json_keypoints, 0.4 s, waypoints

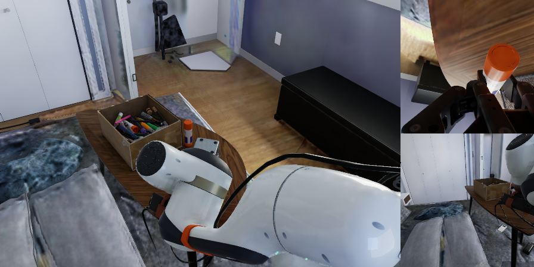R 325 55 49, 17 -54 -83, 95 32 -2, 26. Camera -141 433 739, 63 -47 -62, -59 -80 1
{"arm": {"points": [305.1, 120.0, 148.4, 303.2, 48.0, 49.7, 347.1, 62.9, 48.9]}}

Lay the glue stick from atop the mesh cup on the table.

{"arm": {"points": [305.7, 140.3, 119.7, 318.1, 61.2, 29.8, 337.6, 66.9, 29.7]}}
